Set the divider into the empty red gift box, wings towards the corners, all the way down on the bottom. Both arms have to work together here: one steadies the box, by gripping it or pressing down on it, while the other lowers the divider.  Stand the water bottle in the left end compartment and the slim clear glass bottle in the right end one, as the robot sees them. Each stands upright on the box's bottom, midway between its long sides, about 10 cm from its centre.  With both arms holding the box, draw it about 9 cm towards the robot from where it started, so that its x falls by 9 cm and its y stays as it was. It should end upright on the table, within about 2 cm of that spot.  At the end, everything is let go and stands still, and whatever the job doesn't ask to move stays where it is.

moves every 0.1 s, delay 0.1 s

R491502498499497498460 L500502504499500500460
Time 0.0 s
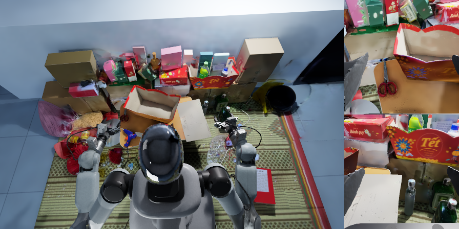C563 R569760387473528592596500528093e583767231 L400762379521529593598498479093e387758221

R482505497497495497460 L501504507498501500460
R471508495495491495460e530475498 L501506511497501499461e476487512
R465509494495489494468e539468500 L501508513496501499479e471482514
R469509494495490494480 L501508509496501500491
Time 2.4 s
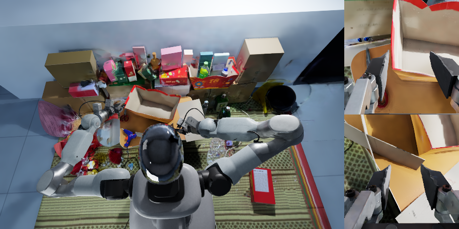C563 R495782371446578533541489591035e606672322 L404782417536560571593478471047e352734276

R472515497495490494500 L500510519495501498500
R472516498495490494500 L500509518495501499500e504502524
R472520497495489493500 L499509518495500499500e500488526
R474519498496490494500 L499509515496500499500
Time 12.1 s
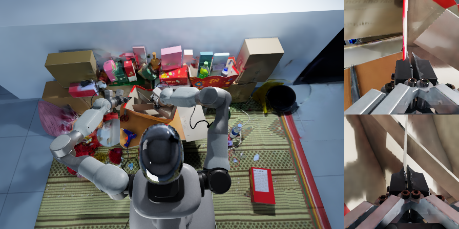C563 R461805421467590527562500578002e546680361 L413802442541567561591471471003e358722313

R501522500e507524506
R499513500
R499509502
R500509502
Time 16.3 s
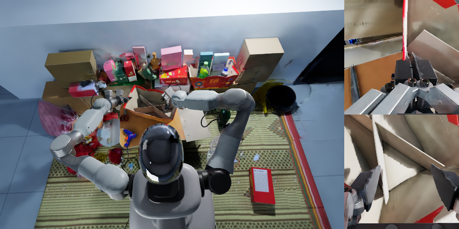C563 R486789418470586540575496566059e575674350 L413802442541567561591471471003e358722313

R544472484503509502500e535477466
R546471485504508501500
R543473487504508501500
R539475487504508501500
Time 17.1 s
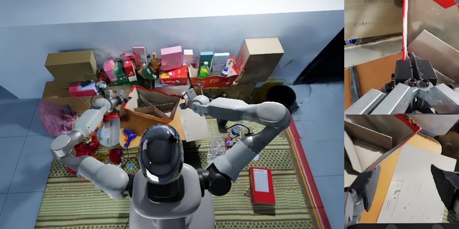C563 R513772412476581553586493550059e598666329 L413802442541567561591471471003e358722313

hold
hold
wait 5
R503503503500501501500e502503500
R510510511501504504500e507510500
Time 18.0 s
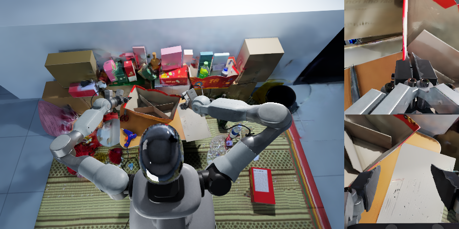C563 R514772412476581553587494550059e599668329 L413802442541567561591471471003e358722313

R523521521502509508500e513521500
R540534527502515511500e519530498
R559547529503519512500e523538495
R577558525505521510500e525543490
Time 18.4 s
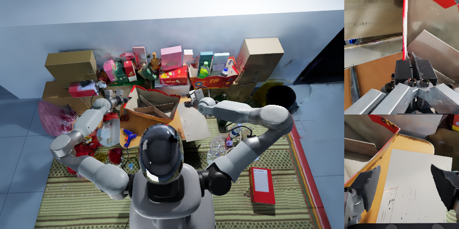C563 R531785424475573563595507530059e607680326 L413802442541567561591471471003e358722313

R594568515506522508500e526546484
R607575499506522506500e526545478
R619578481506522502500e524543472
R623575461505520498500e522538467
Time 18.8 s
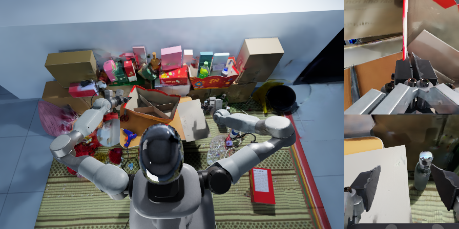C563 R573813424491564576599512502059e617696317 L413802442541567561591471471003e358722313

R618568444505517495500e519532464
R609557434504513493500e516525464
R594545430503510492500e512518466
R576531436502507492500e509512471
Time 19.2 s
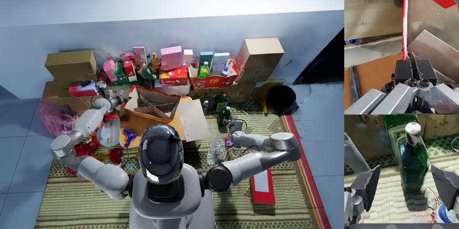C563 R610831404508559580599505486059e623705307 L413802442541567561591471471003e358722313

R554521447501504494500e506508478
R532511467501502496500e503504487
R513504487e501502495
R502501498
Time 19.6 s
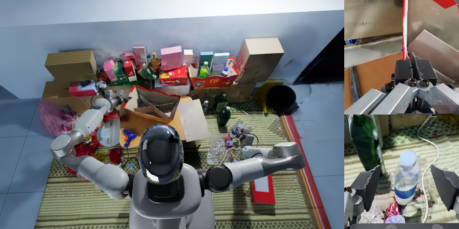C563 R625836389515557581598500482059e625708300 L413802442541567561591471471003e358722313

hold
hold
R501499502
R501499502
hold
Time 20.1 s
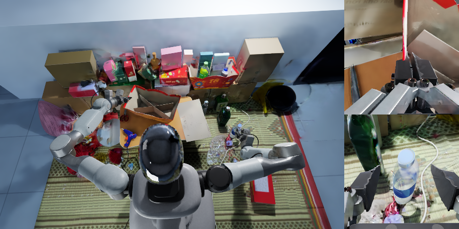C563 R626836389515557581598500482059e625708300 L413802442541567561591471471003e358722313

hold
hold
R502507506
R504513512
R505518519
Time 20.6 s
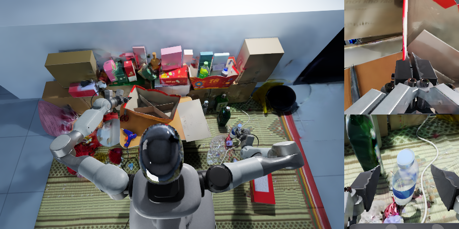C563 R626839392514557581598500482059e623710304 L413802442541567561591471471003e358722313

R507521521
R506521521
R507519520
R506515518
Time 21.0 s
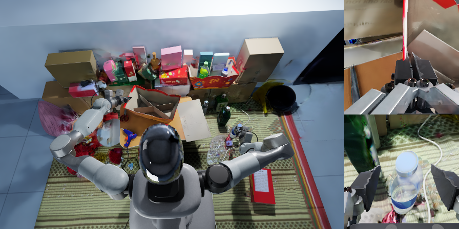C563 R628847400514557581598500483059e619715314 L413802442541567561591471471003e358722313

R505511516
R503506509500500500460
R501502504500500500460
R501501500500501500460
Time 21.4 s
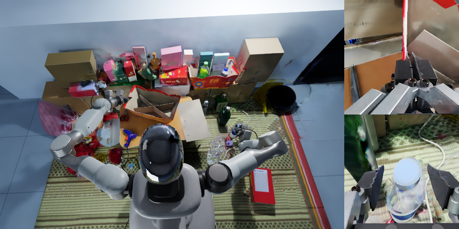C563 R629850404514557581599500483032e617719318 L413802442541567561591471471003e358722313

R500501500500501500468
R499501500499500500472
R499501499499500500472
R500501499500500500472
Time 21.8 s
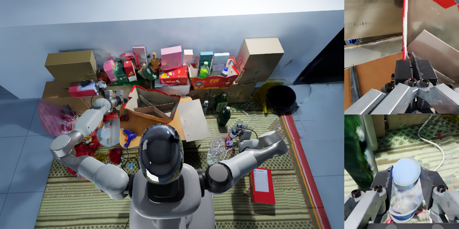C563 R629850404515557581598500482029e617719318 L413802442541567562591471471003e358722313

R500493499
R500486499
R501471500
R501462501
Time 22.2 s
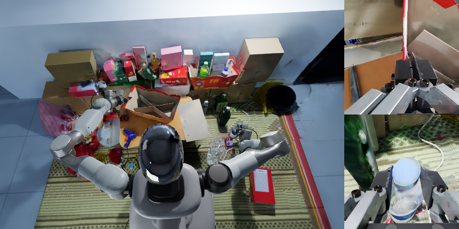C563 R629845403514558580599499483029e619715314 L413802442541567562591471471003e358722313

R500458502
R499459501
R499468501
R499477502
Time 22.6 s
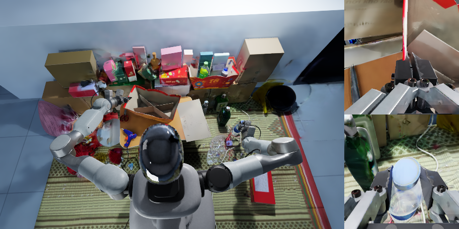C563 R630830403515557581598499483029e624706303 L413802442541567561591471471003e358722313

R498488502
R500495501
hold
hold
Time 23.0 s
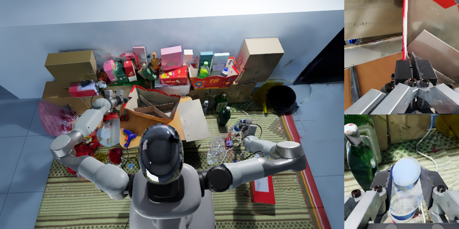C563 R629827404514557581598500483029e626705294 L413802442541567561591471471003e358722313

hold
R499488500
R498477500
R488461503501499501490
R478451505501498501490
R466446509502497502490
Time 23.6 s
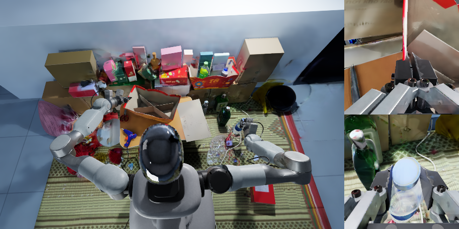C563 R626816402513559579599498485029e627708281 L413802442541567561591471471003e358722313

R457447511503496502490
R451452511503495501490
R448456509502494501490
R447458509501493501490
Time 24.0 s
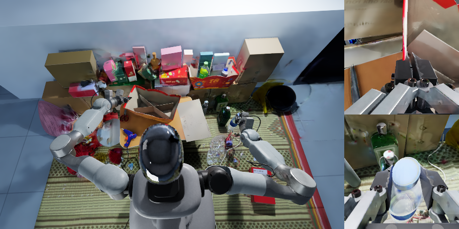C563 R608799405508558581600500491029e627714267 L413802442541567561591471471003e358722313

R448458508502493500490
R448459508502494500490
R447460507501494501490
R446458508501493500490
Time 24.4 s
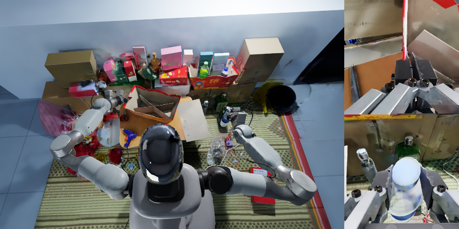C563 R589785406501558581600500498029e627714268 L413802442541567561591471471003e358722313

R447458508501493500490
R447459508501493500490
R447459508502493500490
R448459508502492499490
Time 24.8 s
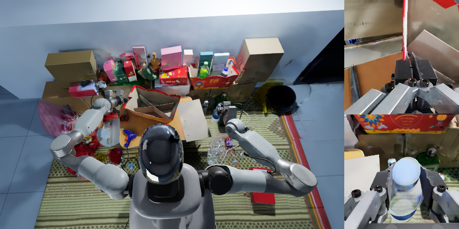C563 R569769408494558581600501506029e627710277 L413802442541567561591471471003e358722313

R448460507501493499490
R449459507501493499490
R448459507502493500490
R449459507502493500490
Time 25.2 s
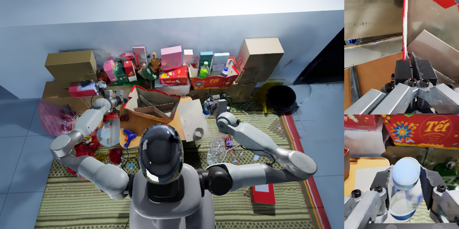C563 R549755410487558580599501515029e626700291 L413802442541567562591471471003e358722313

R449459507501493499490
R450459507501493499490
R451458508502494499490
R452461509502494499490
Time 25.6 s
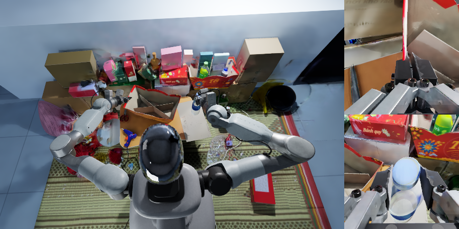C563 R529741411480559579597501524029e620688305 L413802442541567562591471471003e358722313

R450464510502494500490
R457474511502495500490
R463483511501496499490
R466489510500496500490
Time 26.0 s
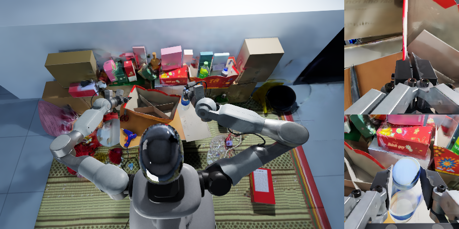C563 R511731414474558577595500531029e611676318 L413802442541567562591471471003e358722313

R465494512501496500490
R465499512501497500490
R467501510500497500490
R468503511500497500490
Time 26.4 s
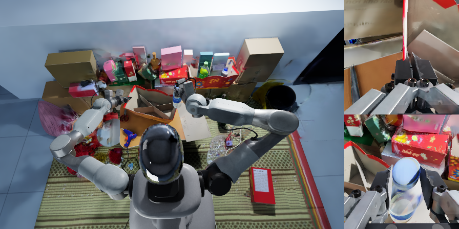C563 R497730417471557576593500536029e602671328 L413802442541567562591471471003e358722313

R467505513500497500490
R470506512500497500490
R470505512500497500490
R467506513500496500490
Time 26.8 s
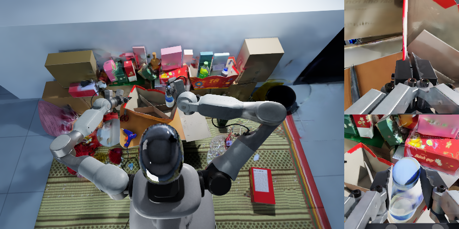C563 R485733421468558575592500540029e592668336 L413802442541567562591471471003e358722313

R469505511500496500490
R470505512501497500490
R467505513501497501490
R469506511
